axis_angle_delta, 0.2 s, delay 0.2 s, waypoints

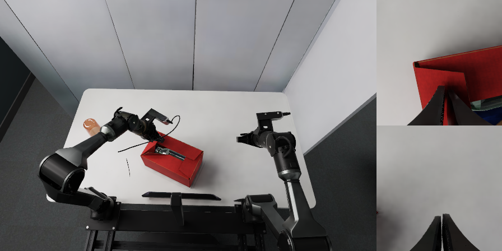R 229 -289 258, 53 4 -85, 7 -100 0, 0. L 278 111 160, 24 -29 -93, -53 -84 13, 0. Camera -158 -40 978, 51 1 -86, 2 -100 0

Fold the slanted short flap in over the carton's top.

right position: 0.0 0.0 0.1; rotation: 0.26 -0.91 0.31 0.1
left position: -1.0 -1.7 -2.4; rotation: 0.43 0.68 -0.60 5.1
